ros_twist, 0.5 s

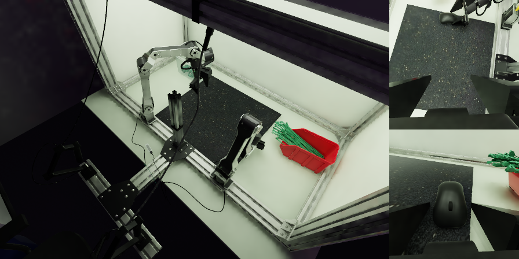R 332 -258 17, 82 25 -52, 29 -96 0, 88. L 275 86 215, 5 -30 -95, -98 -19 1, 87. Camera -370 -446 958, 44 40 -80, 68 -73 1

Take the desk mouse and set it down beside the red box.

right_twist: {linear: {x: -0.020, y: -0.007, z: 0.107}, angular: {x: -0.01, y: 0.02, z: 0.01}}
right_gripper: {position: 0.088}
left_twist: {linear: {x: 0.000, y: 0.000, z: 0.000}, angular: {x: 0.00, y: 0.00, z: 0.00}}
left_gripper: {position: 0.088}
